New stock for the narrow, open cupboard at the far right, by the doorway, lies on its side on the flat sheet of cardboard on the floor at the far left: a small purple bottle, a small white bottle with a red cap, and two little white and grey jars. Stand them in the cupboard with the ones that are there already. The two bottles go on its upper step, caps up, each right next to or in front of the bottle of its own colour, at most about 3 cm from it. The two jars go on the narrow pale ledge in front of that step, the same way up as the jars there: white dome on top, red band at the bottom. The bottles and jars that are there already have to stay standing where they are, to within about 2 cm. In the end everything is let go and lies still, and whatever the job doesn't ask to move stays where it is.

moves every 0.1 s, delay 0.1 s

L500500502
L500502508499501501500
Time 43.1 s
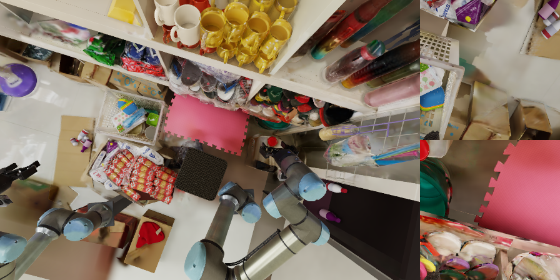C586 R578703262496588548400498496088 L309703242496588548400500492087

L499504516498502502500
L498506526497503503500
L496510535497504504500
L495515543496505505500
L492521550494506505500
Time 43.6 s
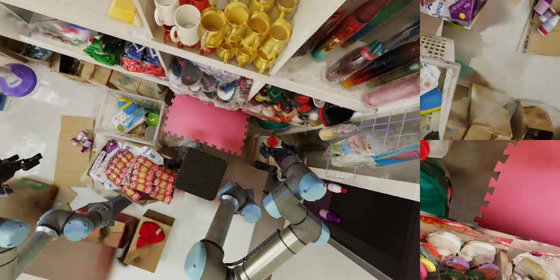C586 R578703262496588548400498496088 L308706252494589545400495497087

L489527556493507505500
L484536562493508505500
L480545565493508506500
L474555567492509505500
L469565567491510505500
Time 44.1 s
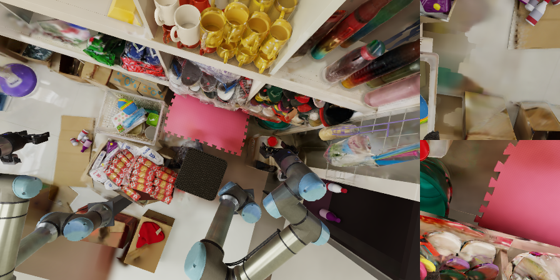C586 R578703262496588548400498496088 L302722280491593536401487510087

L463576564491510504500
L459586561490510504500
L454596554490510503500
L451605547490511502500
L448613538491511502500
